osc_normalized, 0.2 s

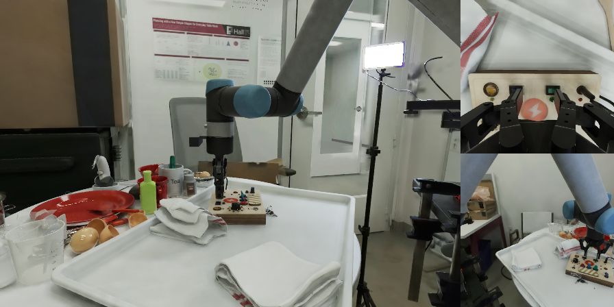R 594 -179 63, 1 -1 -100, 38 -92 1, 43. Camera 270 493 296, 39 -90 -17, -92 -40 0

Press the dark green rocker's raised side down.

[0.004, -0.001, -0.023, 0.000, 0.000, 0.000, 0.01]
